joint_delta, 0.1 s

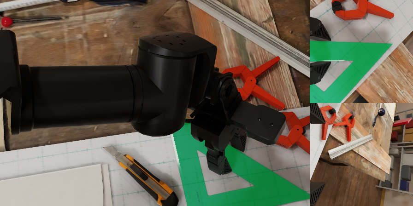R joints 42 -6 -62 -140 -15 39 69, 271 -440 192, 76 33 -55, 38 -92 -2, 108. L joints 98 170 69 -92 28 29 -49, 285 -127 30, -24 -27 -93, -73 69 -1, 43. Camera 141 50 814, 34 -6 -94, -17 -99 0

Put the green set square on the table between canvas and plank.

L502494521484489520483484
